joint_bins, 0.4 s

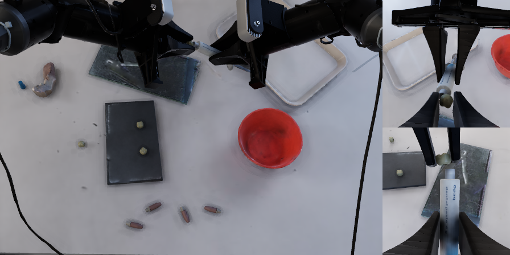R joints 0 122 -84 59 65 -116, 408 -67 114, 2 77 -63, 100 0 4, 16. L joints -23 114 -77 -77 47 117, 398 -9 149, 21 -80 -56, -98 -16 -15, 13. Camera 4 8 704, 41 -5 -91, 2 -100 6

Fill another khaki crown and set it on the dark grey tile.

128 128 128 128 128 128 0 127 133 123 129 130 128 0
